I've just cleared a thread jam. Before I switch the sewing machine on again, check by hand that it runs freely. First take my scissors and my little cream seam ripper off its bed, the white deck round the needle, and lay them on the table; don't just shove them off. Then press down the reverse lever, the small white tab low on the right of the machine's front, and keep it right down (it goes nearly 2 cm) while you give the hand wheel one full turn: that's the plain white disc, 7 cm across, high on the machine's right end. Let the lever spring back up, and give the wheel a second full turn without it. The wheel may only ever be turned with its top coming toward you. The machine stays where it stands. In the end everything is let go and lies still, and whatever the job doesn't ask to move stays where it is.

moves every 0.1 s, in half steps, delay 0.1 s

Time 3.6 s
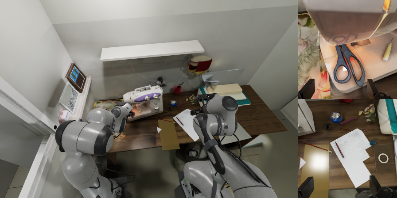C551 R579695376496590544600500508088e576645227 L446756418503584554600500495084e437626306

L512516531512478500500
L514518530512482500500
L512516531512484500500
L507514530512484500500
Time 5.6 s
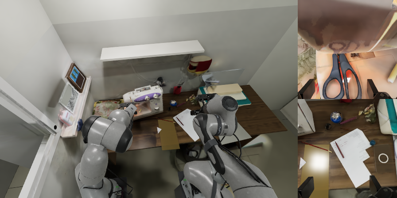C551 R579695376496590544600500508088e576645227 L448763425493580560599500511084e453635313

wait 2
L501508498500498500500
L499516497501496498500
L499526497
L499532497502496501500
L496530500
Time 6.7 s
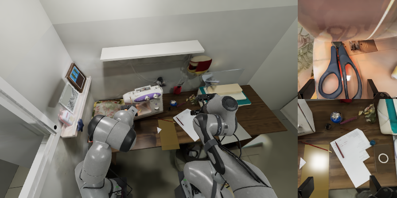C551 R579695376496590544600500508088e576645227 L448769424491579561599500514084e456638316

L495500504498500499462
L495500504498500499465
L494504499498500499475
L491506495496500500479
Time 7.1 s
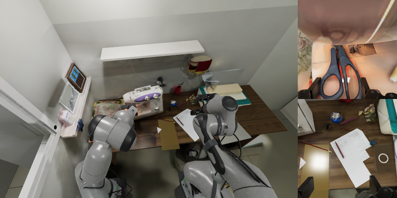C551 R579695376496590544600500508088e576645227 L449768425492578562599500514066e456639316

L493506496496500500479
L491506495496500500479
L493506496
L494506494
L494506494
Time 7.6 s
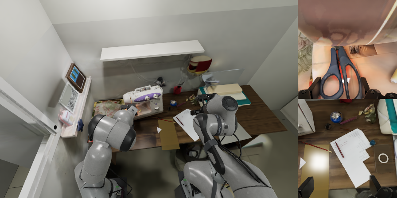C551 R579695376496590544600500508088e576645227 L449768425492578562599500514066e457638316

L495506492
L496490488
L494474482497498501490
L493462461497494501490
L495454439497492501490
L502460409496492500490
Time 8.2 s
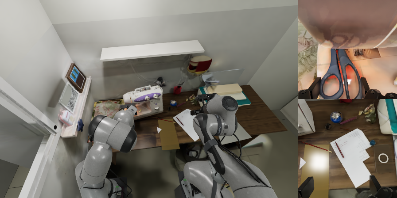C551 R579695376496590544600500508088e576645227 L447765424488578562598500519066e459638312

L502470389496490500490
L501480395494492499490
L499490391497492498490
L499496391497494498490
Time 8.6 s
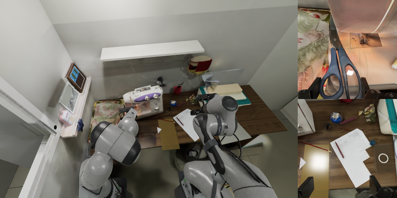C551 R579695376496590544600500508088e576645227 L447762409483577561596500527066e464635300

L496498387497492498490
L497494416
L503496418500498500490
L505500416501498498490
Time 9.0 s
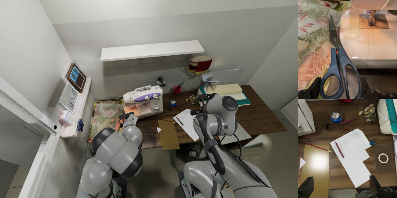C551 R579695376496590544600500508088e576645227 L447764398480578560595501531066e467634292

L506504405503496499490
L505502426
L515508425
L523514425
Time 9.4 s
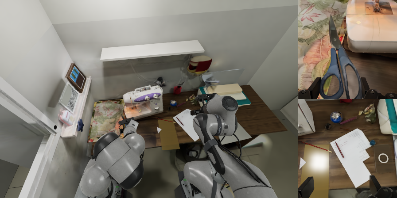C551 R579695376496590544600500508088e576645227 L448766387478577559594501533066e469634286

L530520417
L541530417
L547536423501502498490
L541534441
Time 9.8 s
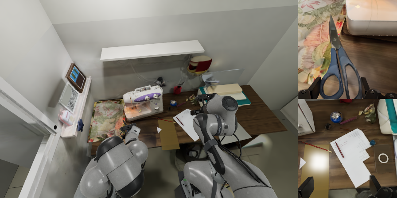C551 R579695376496590544600500508088e576645227 L454771375480579558594500533066e472636281

L543540456502502501490
L542544470502502501490
L535536481
L532536494
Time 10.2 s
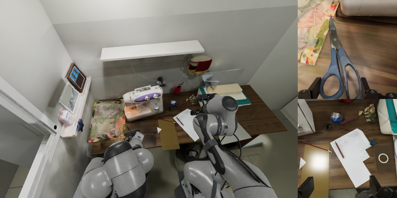C551 R579695376496590544600500508088e576645227 L460778368481580557595500532066e477640277

L526534500503500499490
L524534503
L518522509e523524500
L515518509e522524499
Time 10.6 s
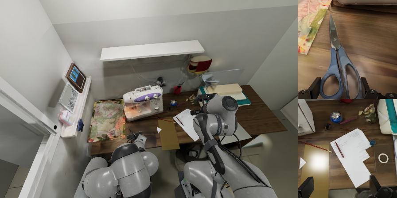C551 R579695376496590544600500508088e576645227 L464784366480580557595500533066e481645277

L515516509503500499490
L515516507
L516518505
L514516504
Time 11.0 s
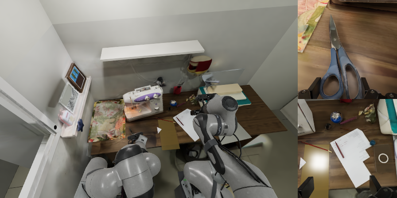C551 R579695376496590544600500508088e576645227 L465786367480579558594500534066e484647277

L512518503
L511518505
L510516506
L509510508
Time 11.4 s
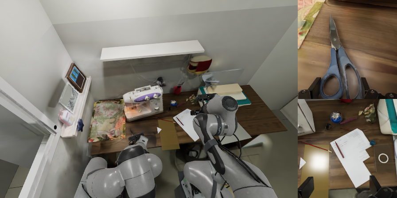C551 R579695376496590544600500508088e576645227 L465788366479579557594500534066e485649277

L507504507
L507500507500502500517
L507500504500502500518
L507500504500502500517
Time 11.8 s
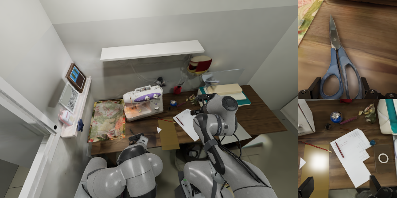C551 R579695376496590544600500508088e576645227 L466789367480579557594500534074e486650278

L504500505500502500509
hold
L498498503
L498496503
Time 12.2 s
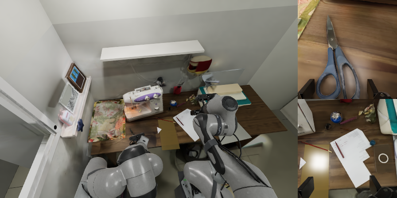C551 R579695376496590544600500508088e576645227 L467789367480579557594500533084e486650278

hold
hold
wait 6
L500474500
L499450502
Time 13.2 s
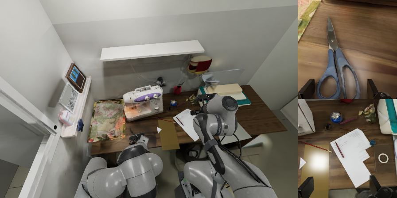C551 R579695376496590544600500508088e576645227 L466789368480579558594500533084e486650277

L499426513499512502500
L498414518496520502500
L499426532493524503500
L501442548491528504500
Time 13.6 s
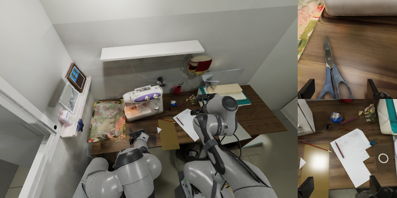C551 R579695376496590544600500508088e576645227 L467777375482576563596501526084e482646275

L505454557492528502500
L507462570493526503460
L509464578496522502460
L516466585497522501460
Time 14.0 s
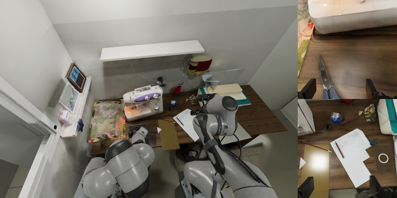C551 R579695376496590544600500508088e576645227 L467771386488577563599504513065e476640284

L519468591499520502462
L520468594499520502472
L519468596501520503482
L516476566499514502492
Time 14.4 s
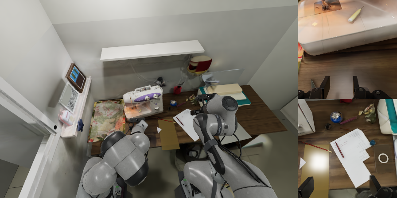C551 R579695376496590544600500508088e576645227 L468768399492576565600506506032e473639291

L514478565499514502500
L518480567499516502500
L518482570499518502500
L515478582499520502500
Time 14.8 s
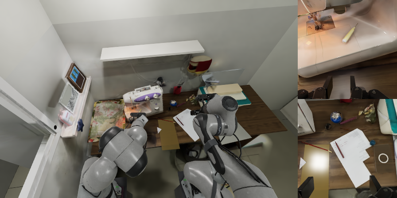C551 R579695376496590544600500508088e576645227 L470764411496574567600507499032e470639299

L514476588501522503500
L513478571502518501500
L513480567502518501500
L515482556502518501500
